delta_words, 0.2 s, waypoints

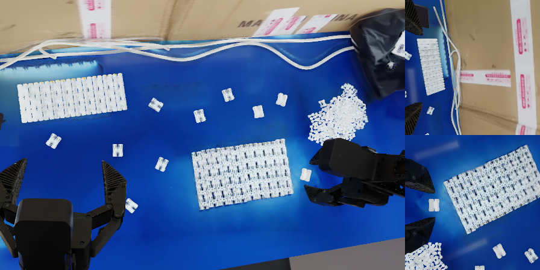R 361 833 50, -25 97 7, 27 0 96, 41. L -58 663 66, 0 60 80, 100 2 -2, 95. Camera 851, 18 97 14, 98 -19 0

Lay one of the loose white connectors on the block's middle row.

R left 2 down 3 away 1 tipaway 0 close 1
